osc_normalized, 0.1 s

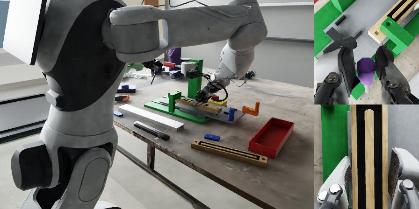R 457 -96 67, -8 65 -76, 99 12 0, 41. L 394 85 202, 65 -50 -57, -62 -79 0, 19. Camera -370 -711 445, 64 68 -36, 73 -68 0

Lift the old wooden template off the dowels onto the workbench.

[0.000, 0.000, 0.000, 0.000, 0.000, 0.000, 1.00, 0.000, 0.000, 0.000, 0.000, 0.000, 0.000, 0.77]
